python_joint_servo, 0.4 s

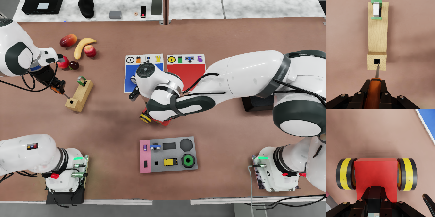R joints 58 35 8 -99 -3 131 8, 258 79 88, -5 -2 -100, 87 -50 -4, 19. L joints 12 -28 -12 -157 -4 121 17, 321 539 209, -15 4 -99, -23 -97 -1, 21. Camera -56 18 936, 36 1 -93, 0 -100 -2
right.servo_j([1.011, 0.608, 0.142, -1.728, -0.047, 2.294, 0.131])
right.gripper.move(0.019)
left.servo_j([0.210, -0.495, -0.218, -2.743, -0.063, 2.107, 0.300])
left.gripper.move(0.021)

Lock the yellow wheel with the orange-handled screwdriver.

right.servo_j([1.022, 0.650, 0.136, -1.707, -0.064, 2.305, 0.130])
right.gripper.move(0.000)
left.servo_j([0.216, -0.454, -0.215, -2.768, -0.048, 2.164, 0.317])
left.gripper.move(0.000)
